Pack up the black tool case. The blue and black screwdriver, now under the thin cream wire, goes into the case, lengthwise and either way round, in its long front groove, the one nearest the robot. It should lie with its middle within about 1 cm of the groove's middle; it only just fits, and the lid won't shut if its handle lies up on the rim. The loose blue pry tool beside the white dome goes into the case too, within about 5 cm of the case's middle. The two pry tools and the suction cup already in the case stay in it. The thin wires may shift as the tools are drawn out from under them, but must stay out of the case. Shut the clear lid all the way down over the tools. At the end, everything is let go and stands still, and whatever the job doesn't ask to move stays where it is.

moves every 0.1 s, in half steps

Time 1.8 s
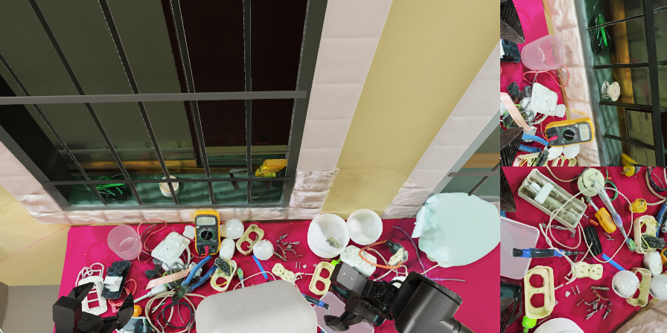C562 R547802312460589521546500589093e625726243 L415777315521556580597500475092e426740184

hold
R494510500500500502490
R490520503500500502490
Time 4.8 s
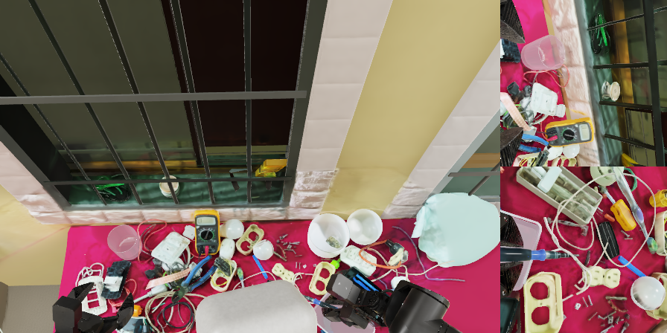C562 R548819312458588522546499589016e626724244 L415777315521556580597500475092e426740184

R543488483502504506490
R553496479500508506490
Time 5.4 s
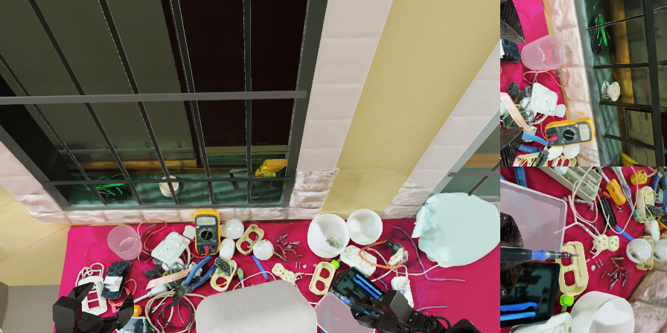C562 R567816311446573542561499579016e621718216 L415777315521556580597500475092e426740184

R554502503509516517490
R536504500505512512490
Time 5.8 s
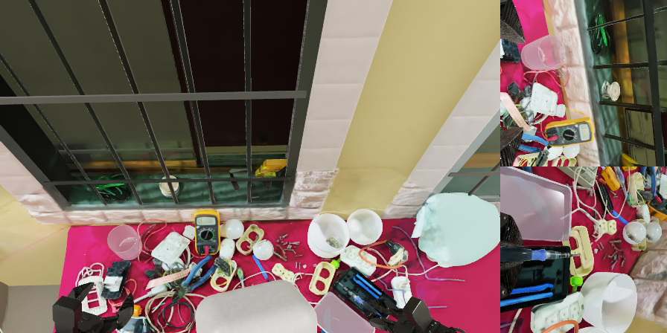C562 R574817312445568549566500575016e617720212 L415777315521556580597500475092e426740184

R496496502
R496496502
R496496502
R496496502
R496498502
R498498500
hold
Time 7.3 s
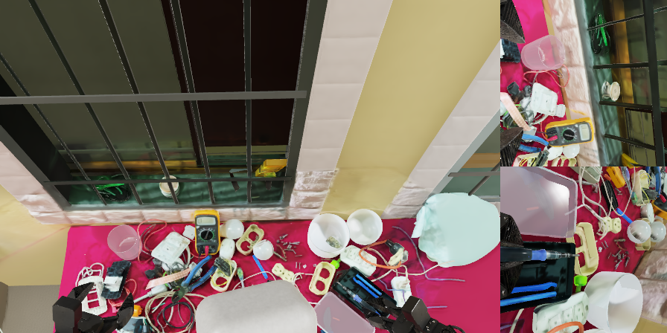C562 R575822313444567548565500576016e618723215 L415777315521556580597500475092e426740184

R500514500
R502510502
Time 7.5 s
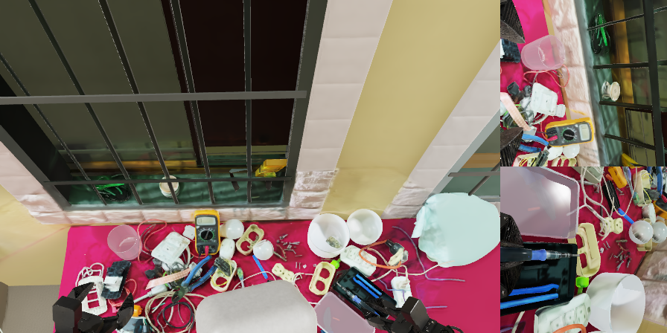C562 R574823313443567548565501576016e618724215 L415777315521556580597500475092e426740184

R504506502500498498514
R504502502500498498508
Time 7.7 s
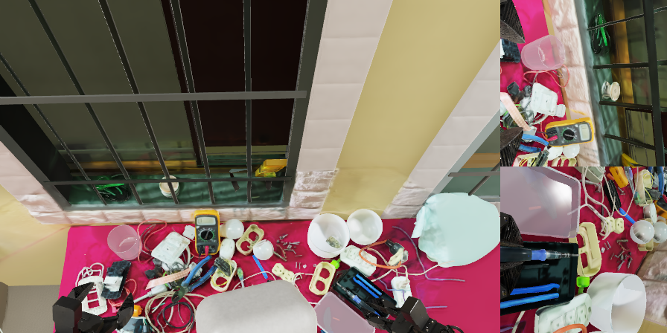C562 R575824313443567548565500576019e618724216 L415777315521556580597500475092e426740184

R504498502500500498507
R504496502
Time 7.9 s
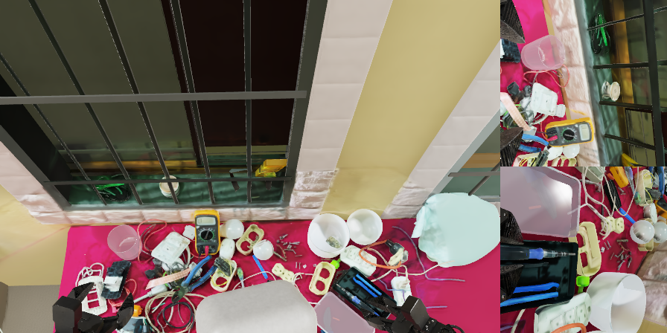C562 R575823313444568548565500576023e618724216 L415777315521556580597500475092e426740184

hold
hold
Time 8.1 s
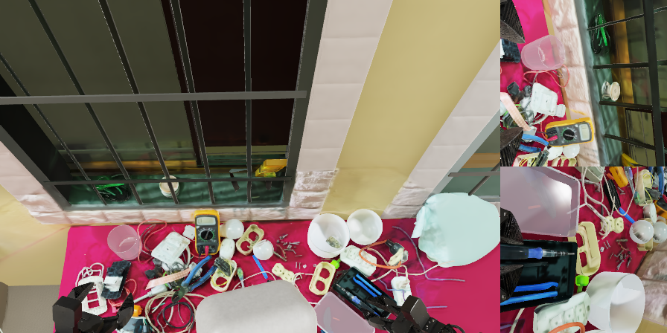C562 R575823314444568548565500576023e618724216 L415777315521556580597500475092e426740184

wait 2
R500488500
R500476500
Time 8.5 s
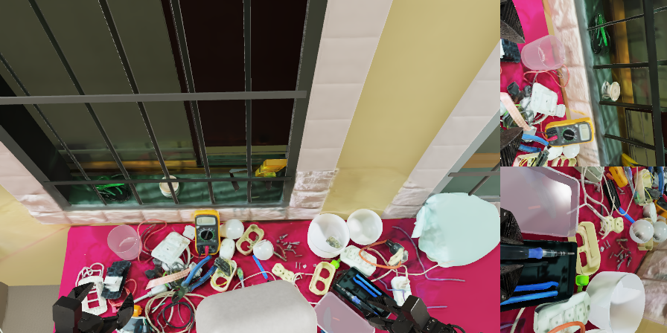C562 R575823313444568548565500576023e618723216 L415777315521556580597500475092e426740184

R494446502
R490426503
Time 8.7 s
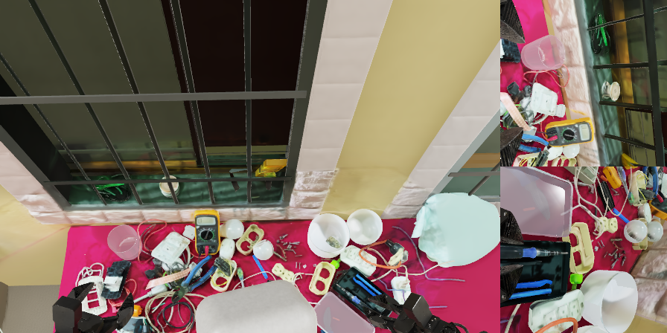C562 R575818314444568548565500576023e618721214 L415777315521556580597500475092e426740184

R445442519498510498500
R408470532492520494500
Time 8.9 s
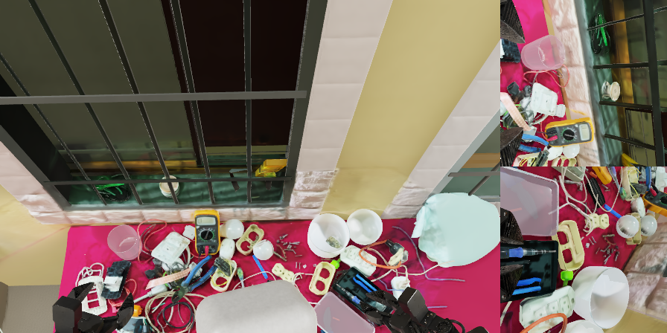C562 R570812316449571549570500571023e619719213 L415777315521556580597500475092e426740184

R372482538492518494500
R368488544494518494500
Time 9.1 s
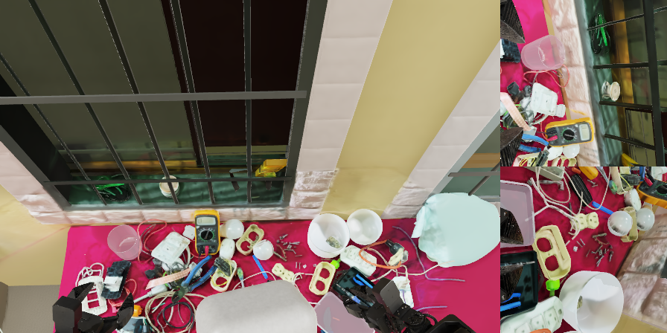C562 R558812320456574551576501565023e619724218 L415777315521556580597500475092e426740184

R368492542494518496500
R366490546494518496500
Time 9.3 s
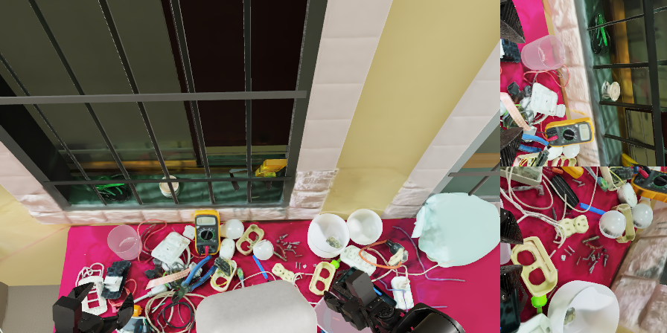C562 R547813322463578551581501558023e616735226 L415777315521556580597500475092e426740184

R365490552496518496495
R361488556496518496495
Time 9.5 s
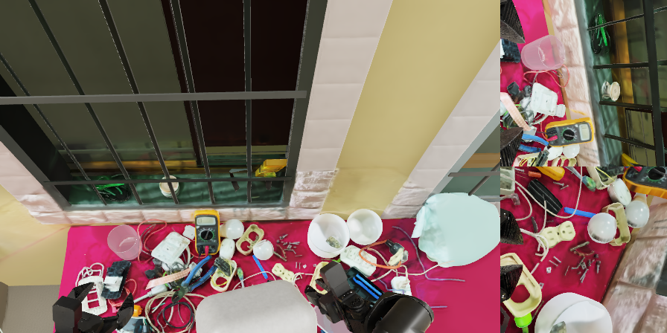C562 R535814326470581551586499552022e606751234 L415777315521556580597500475092e426740184

R367498554498512500495e350632579
R371508554500506504500
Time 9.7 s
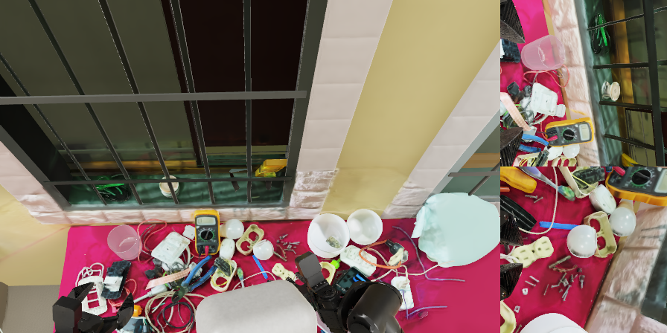C562 R522814332472581551588500548019e591763242 L415777315521556580597500475092e426740184

R400526538
R412528529
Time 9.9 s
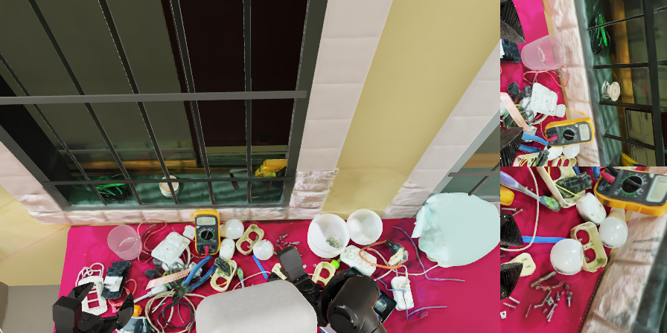C562 R513817335472581551588501548018e582768247 L415777315521556580597500475092e426740184

R443522519
R463514512e492502529
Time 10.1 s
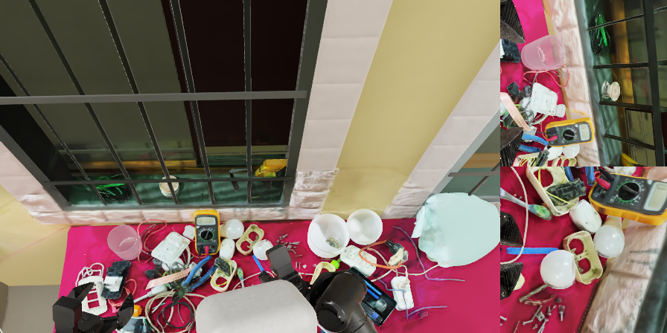C562 R507819337471581551588501548018e579769249 L415777315521556580597500475092e426740184

R485506509e505498520
R498504502
